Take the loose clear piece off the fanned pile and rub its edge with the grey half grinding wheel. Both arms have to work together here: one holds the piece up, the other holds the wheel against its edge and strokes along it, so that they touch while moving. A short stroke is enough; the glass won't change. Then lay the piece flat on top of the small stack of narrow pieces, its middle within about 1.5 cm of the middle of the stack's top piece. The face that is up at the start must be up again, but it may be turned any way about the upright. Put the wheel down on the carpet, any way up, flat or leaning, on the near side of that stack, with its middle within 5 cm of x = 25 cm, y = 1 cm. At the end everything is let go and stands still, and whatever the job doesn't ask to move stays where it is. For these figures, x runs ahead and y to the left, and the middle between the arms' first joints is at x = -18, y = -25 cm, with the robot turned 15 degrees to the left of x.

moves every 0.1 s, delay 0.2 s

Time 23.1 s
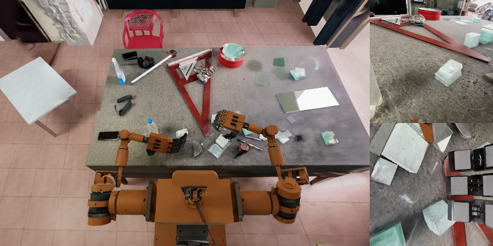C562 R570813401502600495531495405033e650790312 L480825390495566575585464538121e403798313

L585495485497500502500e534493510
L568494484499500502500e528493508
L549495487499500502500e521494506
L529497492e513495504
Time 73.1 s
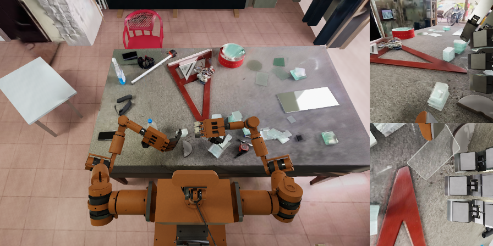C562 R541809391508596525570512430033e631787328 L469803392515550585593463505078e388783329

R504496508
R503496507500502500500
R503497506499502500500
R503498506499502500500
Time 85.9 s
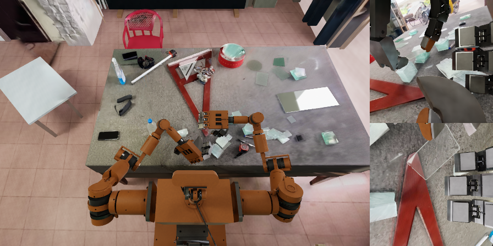C562 R546804402510597521562511422033e628785330 L525811379534530589594487469049e429780333

L506497502503504501500
L505497501503504501500
L504497501502503501500
L504497501502502501500e499491507
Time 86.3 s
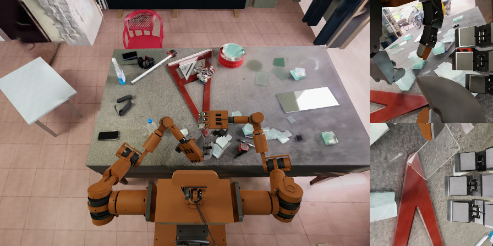C562 R546804402510597521562511422033e628785330 L527810380538528588592490463049e431775336

L504498501502502501500e498491507
L502498502
L502499501501502500500
L503499501501503500500
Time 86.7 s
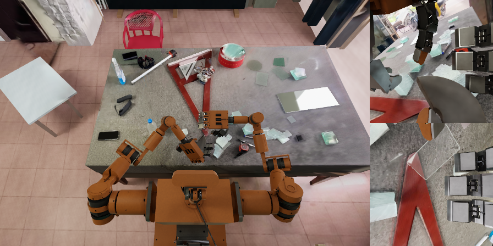C562 R546804402510597521562511422033e628785330 L528809380540527587591492460049e432773338

L502498501501502501500
L502498501502502501500
L503499501
L502499501501502500500
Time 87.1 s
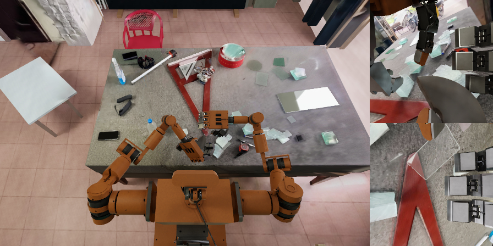C562 R546804402510597521562511422033e628785330 L529809380543525587590493457049e433771339

L502499500501502501500
L502499501502502501500
L503498501e498492505
L502499501501502500500e498492506
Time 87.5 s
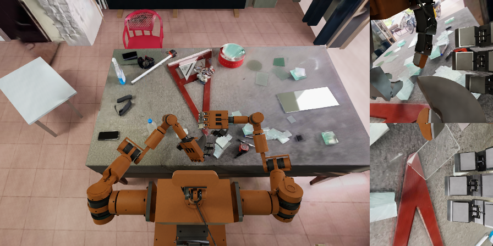C562 R546804402510597521562511422033e628785330 L530808381545524586589495455049e434769340

L502498501501502500500
L502499501501502501500
L502498501502502501500
L501499500
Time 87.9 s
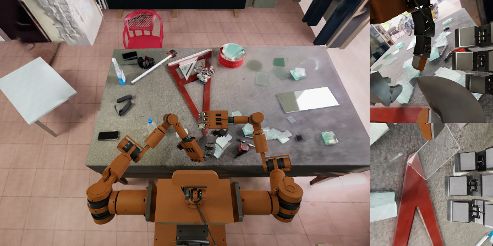C562 R546804402510597521562511422033e628785330 L531808381547523585588496452049e434767341

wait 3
L500499501
L500499502
L500499502
L500499502
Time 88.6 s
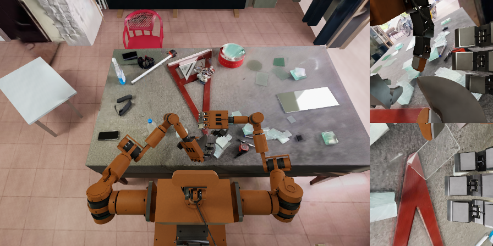C562 R546804402510597521562511422033e628785330 L531808381548522585587498451049e434766342

L500499502
L499499502
L499500502
L499499503
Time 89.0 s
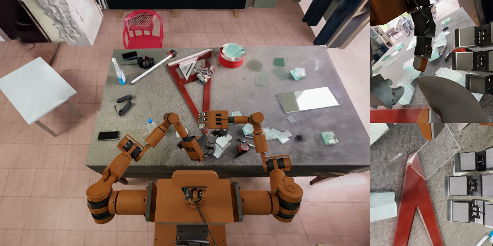C562 R546804402510597521562511422033e628785330 L531807382548522585587498451049e435765342

L500499503
L500499502
L500499502
L499499503
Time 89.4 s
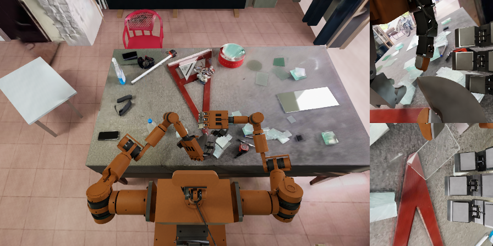C562 R546804402510597521562511422033e628785330 L531807383548522585587498451049e435764343

L499499502
L499499502
L500499502
L500499502
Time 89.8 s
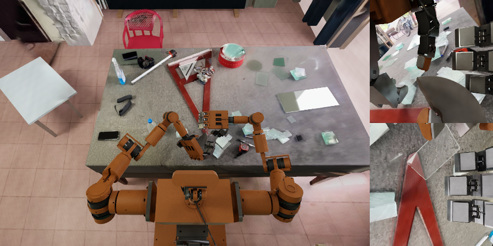C562 R546804402510597521562511422033e628785330 L531807384548522585587498451049e435763343

L499499503
L499499503
L500499502
L500499502
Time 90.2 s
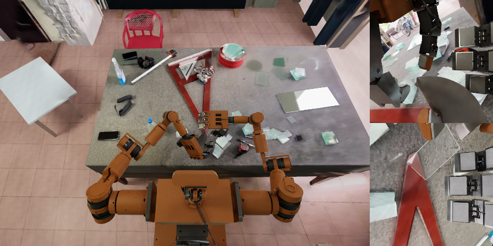C562 R546804402510597521562511422033e628785330 L530807385548522585587498451049e435763343

hold
L500500502
L501501502
L501500501
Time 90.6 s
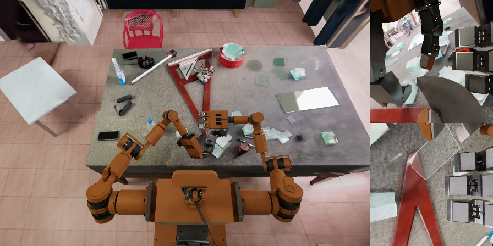C562 R546804402510597521562511422033e628785330 L530806386548522585587498451049e435762344

L501500501
L501500502
L501500502
L502500502
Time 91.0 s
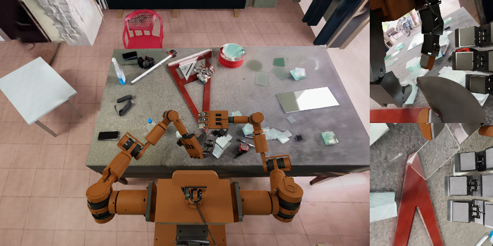C562 R546804402510597521562511422033e628785330 L531807386548522585587498451049e436761344

L502500501
L501500501
L501500502
L501500502
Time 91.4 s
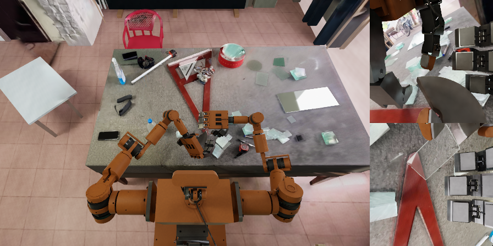C562 R546804402510597521562511422033e628785330 L531807386548522585587498451049e437760344

L501500502
L501500502
L500500500
L500500500
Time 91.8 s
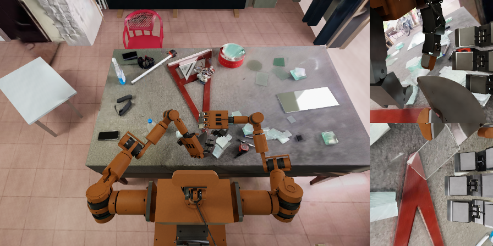C562 R546804402510597521562511422033e628785330 L531807387548523585587498451049e437760344

hold
hold
hold
L502500499
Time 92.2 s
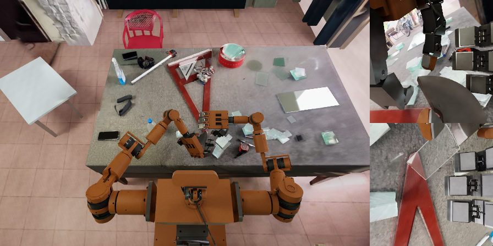C562 R546804402510597521562511422033e628785330 L532807387548522585587498451049e438759344

L504500499
L503500499
L503500498
L503500498
L504500498
L503500498
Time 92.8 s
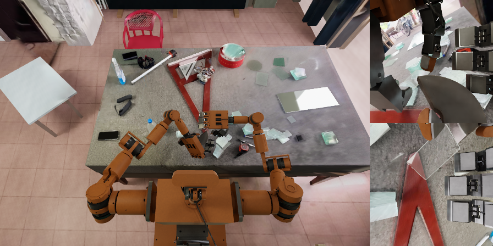C562 R546804402510597521562511422033e628785330 L533807387548522585587498451049e438759344

L502500499
L502501499
L503500498
L502500498
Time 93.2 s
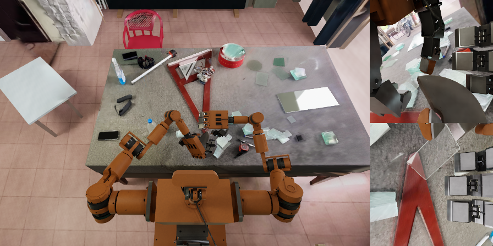C562 R546804402510597521562511422033e628785330 L534806386548522585587498451049e439759344

L502500499
hold
L502500499
L502500499
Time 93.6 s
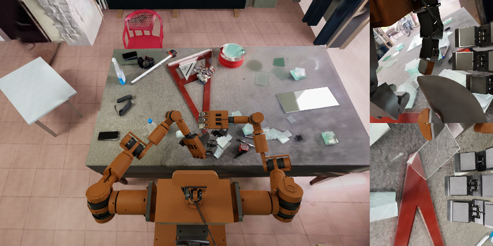C562 R546804402510597521562511422033e628785330 L535807386548522585587498451049e440759343

L502500499
L502500498
L502500499
L502500499
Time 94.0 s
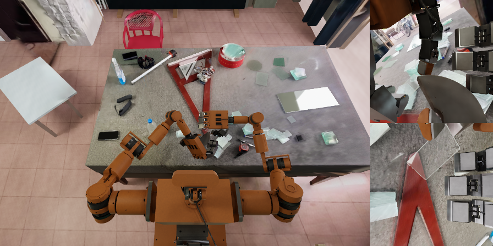C562 R546804402510597521562511422033e628785330 L536806385548522585587498451049e440759343

L502500499
hold
hold
hold
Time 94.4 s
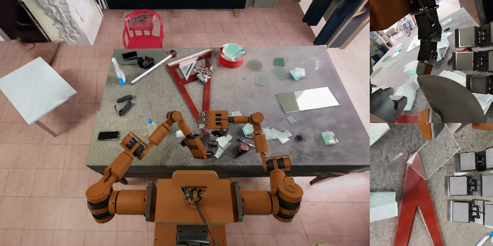C562 R546804402510597521562511422033e628785330 L536806385548522585587498451049e441759343

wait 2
L498500501
L496500503
L495501504
L494500504
L494500504
L494500504
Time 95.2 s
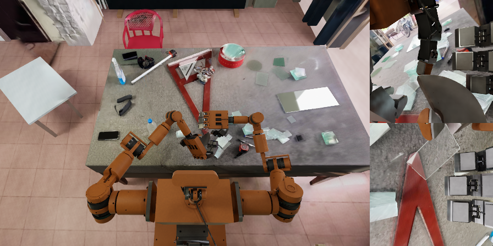C562 R546804402510597521562511422033e628785330 L535807386548522585587498451049e440759343

L495499504
L495500504
L497500502
L498500501
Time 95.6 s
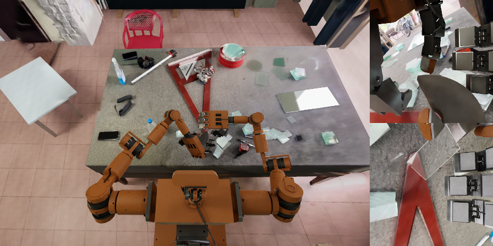C562 R546804402510597521562511422033e628785330 L533807387548522585587498451049e439759344

hold
hold
L498498497
L496497494
L496498493
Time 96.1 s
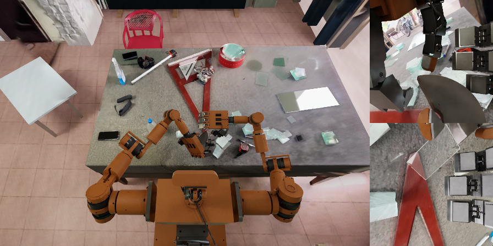C562 R546804402510597521562511422033e628785330 L532807387548522585587498451049e438759344

L496498493
L497498494
L493490490
L489482485
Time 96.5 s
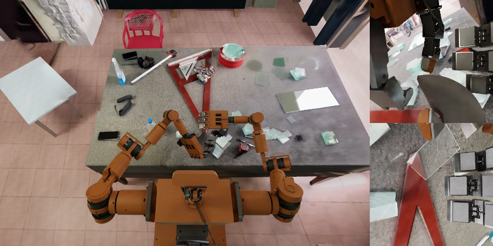C562 R546804402510597521562511422033e628785330 L531805385548522585587498451049e435762344

L493488490
L498497497
hold
hold
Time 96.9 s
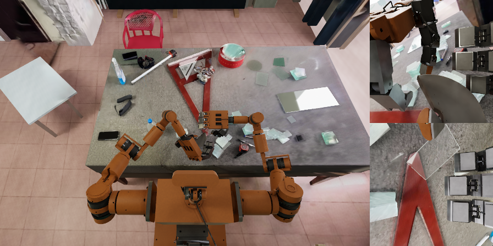C562 R546804402510597521562511422033e628785330 L528800381549522585587498451049e432765343

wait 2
L496504500499498499500e496506498
L484511499496493496500e484523490
L468522498492488494500e470541480
L454531495490485494500e461550469
